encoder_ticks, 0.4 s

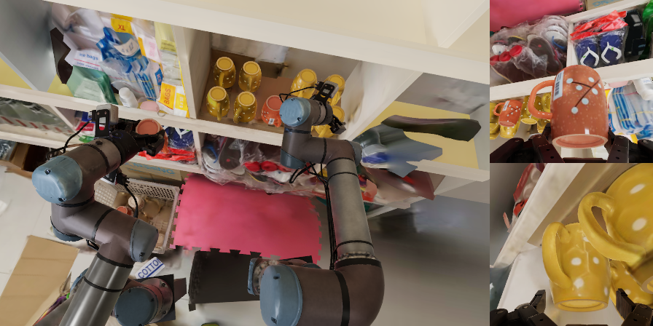R joints 77 -93 110 -140 -128 43, 532 -432 91, 29 -71 -64, 92 38 0, 87. L joints 61 -118 111 -132 -92 2, 461 165 222, 65 -40 -64, 52 85 1, 64. Camera 86 4 920, 34 -11 -94, -13 -99 7
2927,990,3294,450,590,2540,87,2739,708,3309,541,1005,2075,64

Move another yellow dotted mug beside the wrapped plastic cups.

2947,966,3259,521,578,2562,88,2739,708,3309,541,1005,2075,24
